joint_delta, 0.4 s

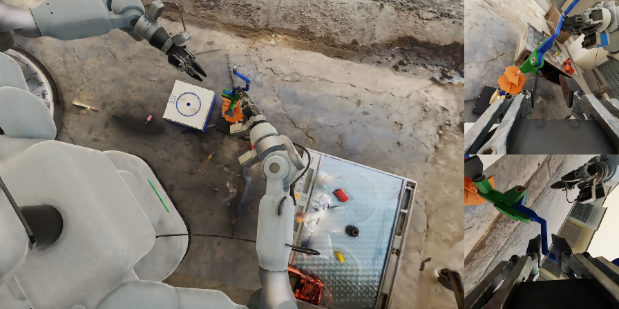R joints -6 48 -38 99 -52 33 -11, 501 96 478, 22 90 -38, -33 43 84, 19. L joints 54 -13 0 -92 -82 25 56, 431 223 431, 28 -91 -30, -64 -41 65, 35. Camera 319 -126 1253, 6 9 -99, 83 -56 0

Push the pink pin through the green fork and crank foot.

R504447509525516521512501 L464472525553657449611509
